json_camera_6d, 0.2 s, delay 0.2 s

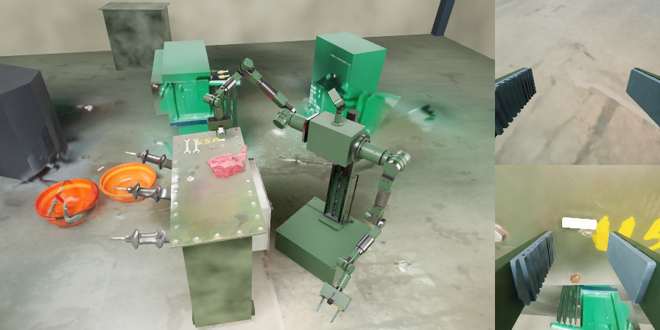R -170 -197 2264, 2 59 81, -99 13 -7, 47. L 419 809 1883, -51 86 -6, -72 -38 58, 86. Base. Head -43 36. Camera 1218, 0 -81 -59
{"right": {"position": [-0.170, -0.197, 2.264], "rotation": [0.152, 0.796, -0.586, -0.988, 0.134, -0.074], "gripper": 0.047}, "left": {"position": [0.419, 0.809, 1.883], "rotation": [-0.478, -0.340, -0.810, -0.715, -0.384, 0.584], "gripper": 0.086}, "base": [0.000, 0.000, 0.000], "head": [-0.752, 0.621]}

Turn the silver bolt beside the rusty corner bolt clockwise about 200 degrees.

{"right": {"position": [-0.135, -0.214, 2.272], "rotation": [0.307, 0.701, -0.644, -0.950, 0.264, -0.165], "gripper": 0.047}, "left": {"position": [0.419, 0.809, 1.883], "rotation": [-0.479, -0.338, -0.810, -0.716, -0.384, 0.583], "gripper": 0.086}, "base": [0.000, 0.000, 0.007], "head": [-0.750, 0.619]}
